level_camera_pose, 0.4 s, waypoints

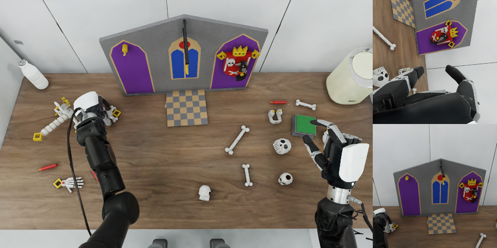R 320 601 250, -41 37 83, 11 -89 45, 38, tips -10 125 179, -7 184 173, -12 129 110, -34 125 105, -51 127 109. L -291 834 417, 38 92 9, -25 1 97, 68, tips 58 110 171, 53 201 164, 41 131 105, 62 128 97, 78 128 96. Camera 849, 0 91 41, 100 0 0
R580650313459537583511411545038t500500500i500500500m500500500r500500500l500500500 L427709354538592509475501597068t500500500i500500500m500500500r500500500l500500500

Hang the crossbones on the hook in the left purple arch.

R580650313459537583511411545045t500501500 L427709354539592508474502597076
